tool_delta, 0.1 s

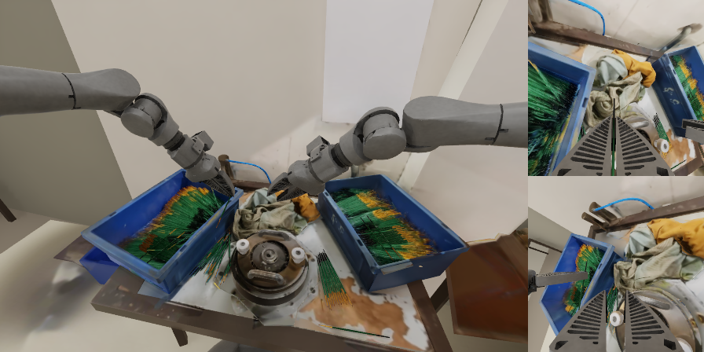R 41 388 516, -55 74 39, 82 56 8, 30. L -103 422 569, 49 84 24, 86 -43 -27, 3. Base. Camera 636, 1 53 85, 100 -2 0

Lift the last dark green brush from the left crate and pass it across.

R500500500500500500501 L505525511497503497497 B500500500
